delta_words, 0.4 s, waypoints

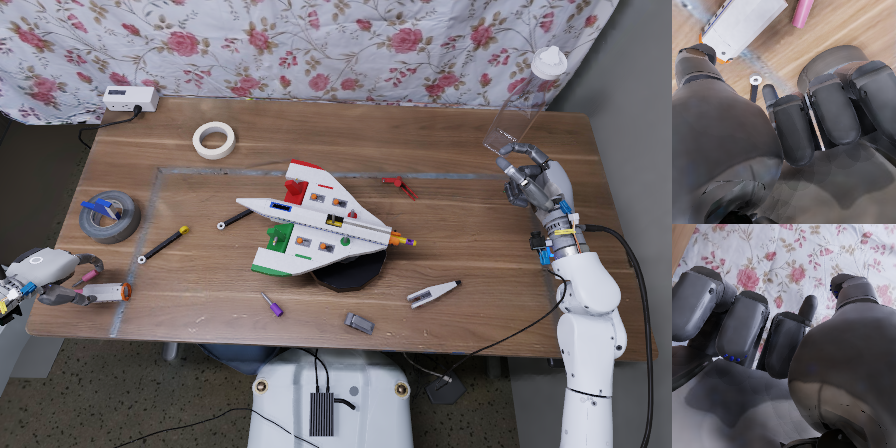R 318 615 437, -87 -12 47, -42 -28 -86, 19, tips -37 -153 231, -33 -178 232, -13 -144 135, 8 -147 132, 28 -154 129. L -526 852 258, 0 100 1, -6 -1 100, 55, tips -66 134 226, -66 201 227, -25 147 126, -5 154 128, 13 161 121. Camera 947, 1 90 43, 100 -1 0

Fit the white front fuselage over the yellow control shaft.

R open 2t500499500i500501500r500500500 L left 9 down 68 tipleft 1 open 3t500501500
